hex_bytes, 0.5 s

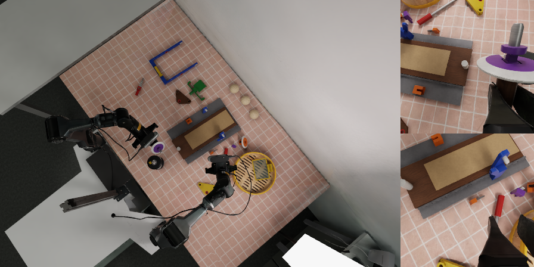R 95 1235 46, -2 86 51, 99 -4 11, 30. L -214 1204 131, 46 80 -38, -72 9 -69, 20. Camera 1400, 0 99 14, 100 0 0

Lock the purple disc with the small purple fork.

7BBA35A37698794A96B50800800800800800800FFF
